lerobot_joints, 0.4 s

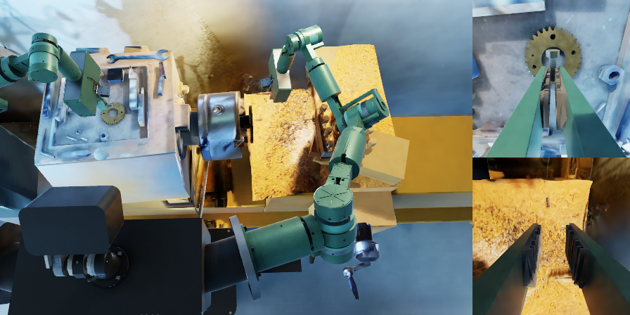R joints -39 53 56 -64 53 96 -70, 555 -379 173, 3 7 -100, 100 6 4, 22. L joints -1 74 -18 -83 -90 103 7, 430 161 350, 0 -9 -100, -100 1 0, 6. Camera -82 -213 1308, 33 -2 -94, -3 -100 1
{"right_j1.pos": -39.3, "right_j2.pos": 52.9, "right_j3.pos": 56.4, "right_j4.pos": -63.9, "right_j5.pos": 53.2, "right_j6.pos": 95.9, "right_j7.pos": -70.5, "right_grip.pos": 28, "left_j1.pos": -1.2, "left_j2.pos": 74.0, "left_j3.pos": -18.3, "left_j4.pos": -83.2, "left_j5.pos": -89.7, "left_j6.pos": 102.6, "left_j7.pos": 7.2, "left_grip.pos": 7}

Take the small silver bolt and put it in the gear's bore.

{"right_j1.pos": -44.3, "right_j2.pos": 60.8, "right_j3.pos": 54.2, "right_j4.pos": -49.6, "right_j5.pos": 46.5, "right_j6.pos": 81.5, "right_j7.pos": -80.7, "right_grip.pos": 27, "left_j1.pos": -1.4, "left_j2.pos": 74.0, "left_j3.pos": -18.5, "left_j4.pos": -83.1, "left_j5.pos": -89.8, "left_j6.pos": 102.4, "left_j7.pos": 7.3, "left_grip.pos": 0}
